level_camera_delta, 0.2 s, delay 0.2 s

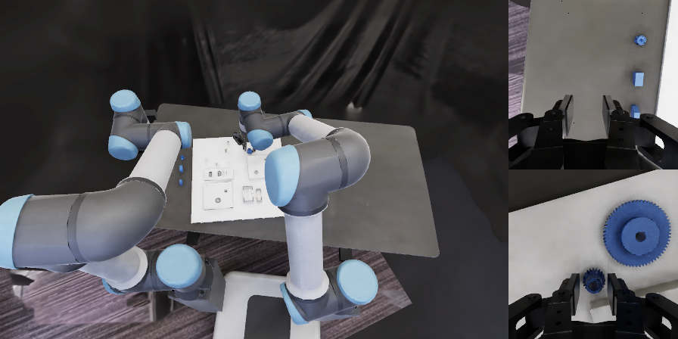R -5 1042 681, 0 100 0, 98 0 -18, 27. L -363 937 583, 0 100 0, 100 0 9, 28. Camera 1080, 1 87 48, 100 -1 0

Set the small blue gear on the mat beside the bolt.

R500500500500500500473 L500500500500500500501
